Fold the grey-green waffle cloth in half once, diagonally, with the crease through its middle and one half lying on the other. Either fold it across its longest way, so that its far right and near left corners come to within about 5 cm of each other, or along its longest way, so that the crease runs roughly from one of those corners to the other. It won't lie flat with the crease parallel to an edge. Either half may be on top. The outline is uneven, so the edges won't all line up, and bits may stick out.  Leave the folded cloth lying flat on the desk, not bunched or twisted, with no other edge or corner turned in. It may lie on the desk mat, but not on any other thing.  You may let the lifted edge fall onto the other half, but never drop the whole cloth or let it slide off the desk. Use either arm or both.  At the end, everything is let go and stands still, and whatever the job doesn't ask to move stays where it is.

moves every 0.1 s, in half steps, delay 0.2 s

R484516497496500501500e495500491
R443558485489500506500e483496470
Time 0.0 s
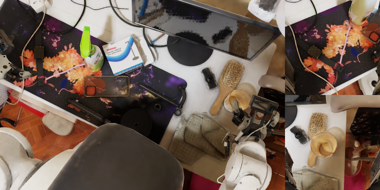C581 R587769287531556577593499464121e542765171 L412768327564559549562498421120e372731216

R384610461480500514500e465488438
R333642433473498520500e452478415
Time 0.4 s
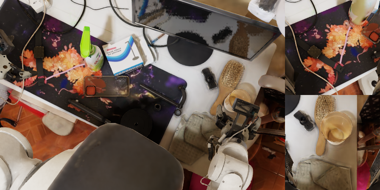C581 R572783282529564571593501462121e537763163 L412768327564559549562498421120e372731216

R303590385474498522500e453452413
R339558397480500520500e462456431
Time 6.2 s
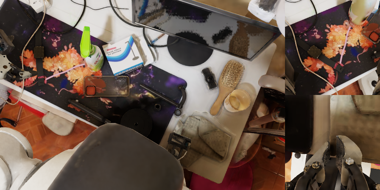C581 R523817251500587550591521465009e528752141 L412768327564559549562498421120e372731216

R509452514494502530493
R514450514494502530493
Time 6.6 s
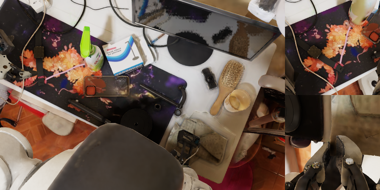C581 R521809250478588542583539461009e530755145 L412768327564559549562498421120e372731216

R531448516494500530493e571512536
R545450520494502530493e587506534
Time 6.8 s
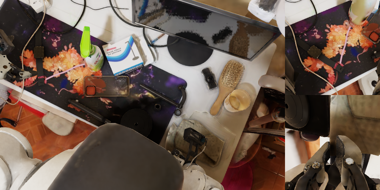C581 R522803250465586538577550459009e534757149 L412768327564559549562498421120e372731216

R561454516494500525493
R566456518497500527493
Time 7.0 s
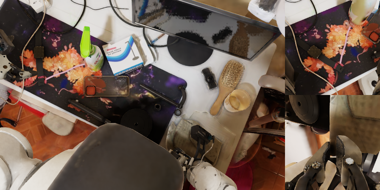C581 R524799251456582536571557458009e539758152 L412768327564559549562498421120e372731216

R573462518498500529493e606472521
R555480512498502513493e581472511
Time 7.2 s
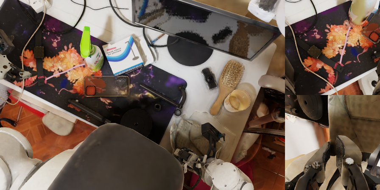C581 R530793252444576533562565457009e550757155 L412768327564559549562498421120e372731216

R559490510498502511493
R560486508499500526493
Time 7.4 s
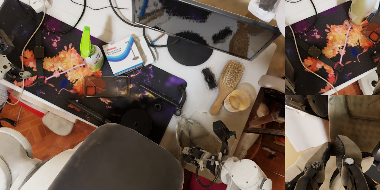C581 R535791253439572533558569456009e557755156 L412768327564559549562498421120e372731216

R562490512501502519493e556472514
R562502507499502515493e556470514
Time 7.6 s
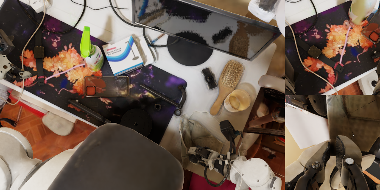C581 R540790253433567531552573456009e561753157 L412768327564559549562498421120e372731216

R565508504501500521493
R559510504500502517493
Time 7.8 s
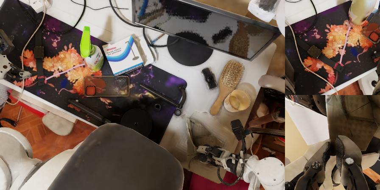C581 R547789253427561532545577456009e568750159 L412768327564559549562498421120e372731216

R555518504500502517493e544472522
R551526500502502518493e548468525
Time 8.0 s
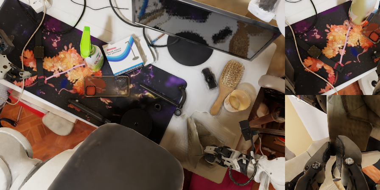C581 R553791253423555532539580455009e573747161 L412768327564559549562498421120e372731216

R553530500500504513493
R530516502500502506493
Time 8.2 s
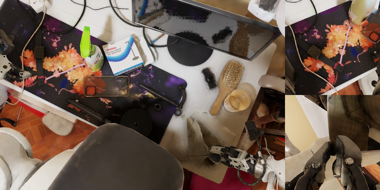C581 R558793253419548533532584456009e577745164 L412768327564559549562498421120e372731216

R518514504500502506493e519486518
R516518503502500506493e520486520
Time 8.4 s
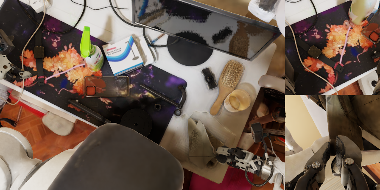C581 R561795252418546533530585456009e579743165 L412768327564559549562498421120e372731216

R518522502501500504493
R512516504501502504493
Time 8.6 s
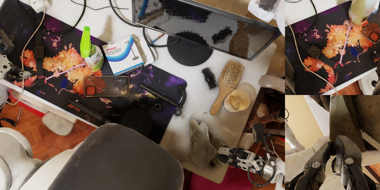C581 R563797252416543534527586456009e581742167 L412768327564559549562498421120e372731216

R508512505501502504493
R508508505e515488518
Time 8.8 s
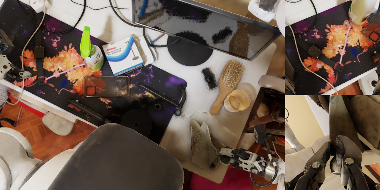C581 R564799252416542534525586456009e581742169 L412768327564559549562498421120e372731216

R510508505501500502493e517486517
R512510504501500502493
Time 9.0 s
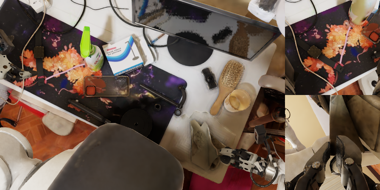C581 R565800252415540535523587456009e582741170 L412768327564559549562498421120e372731216

R508510504
R505504507503500501493
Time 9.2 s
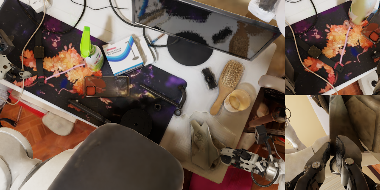C581 R566802251415540535522587456009e583740171 L412768327564559549562498421120e372731216

R501500508e512490509
R502498506e508490505
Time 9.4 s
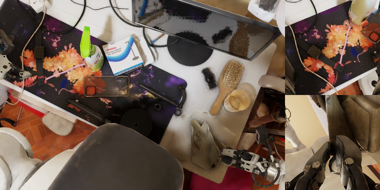C581 R566802251415539535522587456009e584740172 L412768327564559549562498421120e372731216

R503498503
R502498506
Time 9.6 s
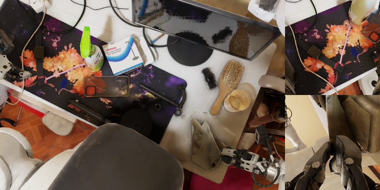C581 R566803251415538535521587456009e584740173 L412768327564559549562498421120e372731216

R500498506
R500498506
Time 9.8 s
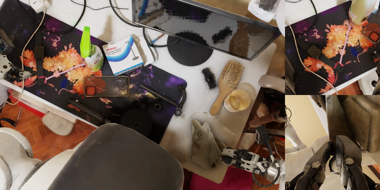C581 R567803251415539535522587456009e585739173 L412768327564559549562498421120e372731216

R500496506
R500496506
R500498506
R500498506
R500496506
R500496506
R500498506
R517490483502500499535
R535482462502500499535
R531464461499500498526
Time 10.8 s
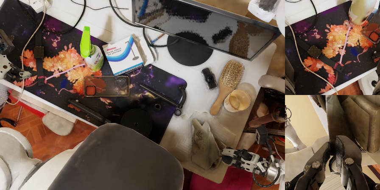C581 R567802251415538535521587457013e585738172 L412768327564559549562498421120e372731216

R516444473497500499507
R503430484e525438463
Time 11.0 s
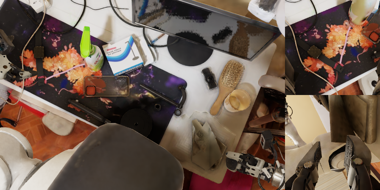C581 R571800246415538536521588457039e587735170 L412768327564559549562498421120e372731216

R499432481e522434466
R498460490
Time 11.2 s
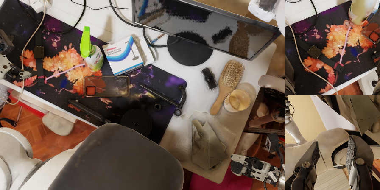C581 R572793244415538536521588456042e590729166 L412768327564559549562498421120e372731216

R498486501
R497498503
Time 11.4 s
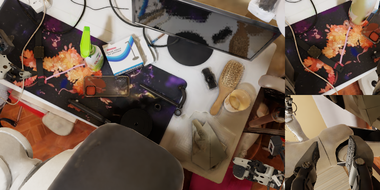C581 R572786242415538535521587456042e592723163 L412768327564559549562498421120e372731216

hold
R499500504
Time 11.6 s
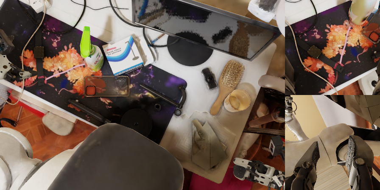C581 R572786242415538535521587456042e592723162 L412768327564559549562498421120e372731216

R499500504
R499498504
R497498503
R498498505
R499498504
R499498504
R499498504
R499498504
R499498504
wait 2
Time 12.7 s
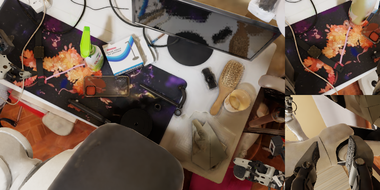C581 R572786242415538535521587456042e592723163 L412768327564559549562498421120e372731216

hold
hold
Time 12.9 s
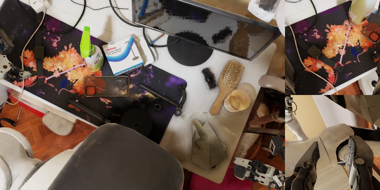C581 R572786242415538535521587456042e592723163 L412768327564559549562498421120e372731216

hold
hold
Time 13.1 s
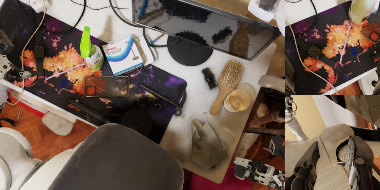C581 R572786243415538535521587456042e592723163 L412768327564559549562498421120e372731216

hold
hold
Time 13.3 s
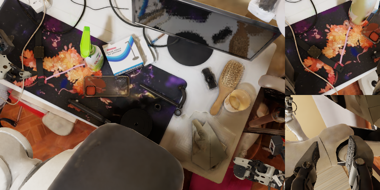C581 R572786243415538535521587456042e592723163 L412768327564559549562498421120e372731216

hold
